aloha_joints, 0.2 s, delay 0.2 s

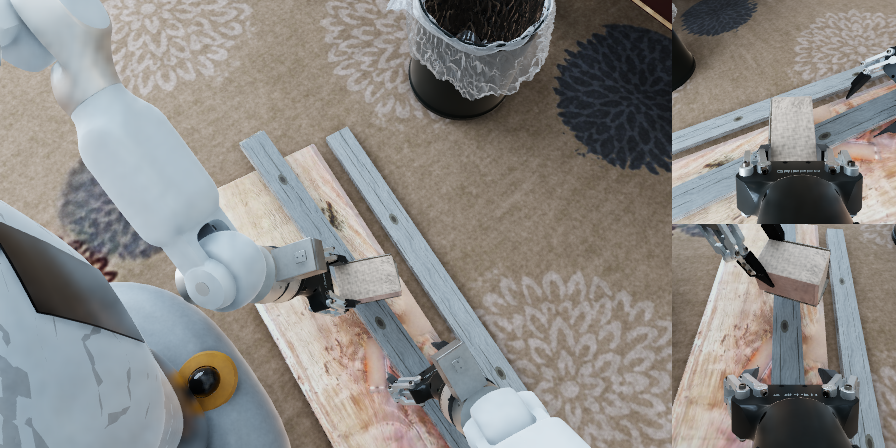R joints 13 57 -109 76 54 7 -12, 366 -136 77, 6 50 -87, 99 -10 0, 86. L joints 15 -56 74 -102 -80 10 -58, 363 8 129, 53 -20 -82, -47 -88 -9, 59. Camera 156 -204 1128, 23 29 -93, 78 -63 0
[0.258, -0.970, 1.299, -1.778, -1.403, 0.181, -1.008, 0.58, 0.226, 0.987, -1.902, 1.324, 0.945, 0.127, -0.213, 0.85]

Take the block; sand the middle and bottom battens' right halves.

[0.117, -0.952, 1.572, -1.757, -0.951, 0.282, -0.925, 0.48, 0.328, 0.869, -1.948, 1.671, 0.729, -0.025, 0.225, 0.87]
